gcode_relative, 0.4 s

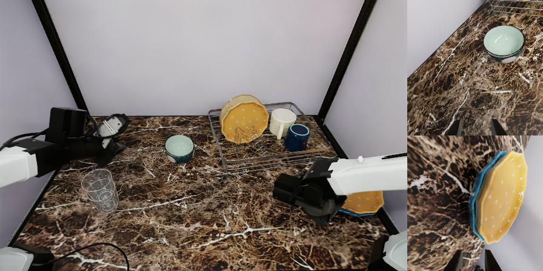R 193 -352 81, 43 -59 -69, 40 -56 73, 24. L 335 272 192, 72 -37 -58, -64 -69 -35, 31. Camera -179 20 667, 76 -1 -65, -1 -100 0

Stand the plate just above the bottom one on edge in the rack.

T1 G91 G1 X15.7 Y-22.9 Z-19.1 A-0.4 B0.4 C-1.6 S23.8
T2 G91 G1 X0.0 Y0.0 Z0.0 A0.0 B0.0 C0.0 S32.1
